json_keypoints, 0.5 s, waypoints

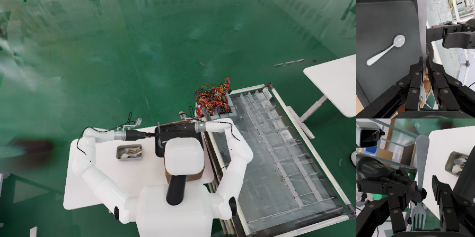R 503 70 448, 13 93 -34, 36 -36 -86, 26. L 474 98 431, 19 -88 -44, -28 -48 83, 7. Camera -107 -27 1581, 52 0 -85, -3 -100 -2
{"right": {"points": [486.5, -42.1, 488.6, 494.3, 78.0, 467.6, 510.8, 61.2, 428.2]}, "left": {"points": [450.6, 202.6, 484.1, 470.2, 91.1, 442.1, 477.6, 104.0, 419.8]}}

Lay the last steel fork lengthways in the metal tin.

{"right": {"points": [491.2, -53.3, 492.8, 488.8, 61.9, 452.1, 514.6, 42.1, 420.2]}, "left": {"points": [462.2, 254.7, 497.5, 486.3, 153.9, 436.3, 494.1, 166.1, 422.6]}}
